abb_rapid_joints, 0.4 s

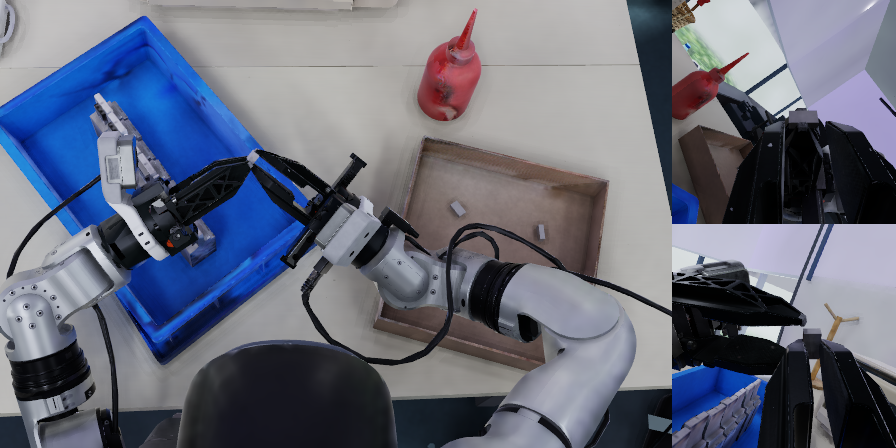R joints -68 -50 94 2 29 -49 -36, 301 19 188, 47 79 40, 69 -61 39, 8. L joints -23 11 24 -16 -89 69 -9, 296 38 189, 50 -83 23, -55 -11 83, 23. Camera -1 0 861, 34 -6 -94, -1 -100 6
T_ROB_R: MoveAbsJ [-68.2,-50.3,94.0,1.9,28.5,-49.4,-36.3], vmax, fine, tool0;
T_ROB_R: g_MoveTo 7.7;
T_ROB_L: MoveAbsJ [-22.7,10.7,24.4,-16.0,-88.9,69.5,-8.6], vmax, fine, tool0;
T_ROB_L: g_MoveTo 23.1;

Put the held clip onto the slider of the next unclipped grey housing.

T_ROB_R: MoveAbsJ [-68.2,-50.3,94.0,1.9,28.5,-49.5,-36.3], vmax, fine, tool0;
T_ROB_R: g_MoveTo 0.0;
T_ROB_L: MoveAbsJ [-22.8,10.5,24.3,-16.1,-89.0,69.4,-8.3], vmax, fine, tool0;
T_ROB_L: g_MoveTo 12.8;
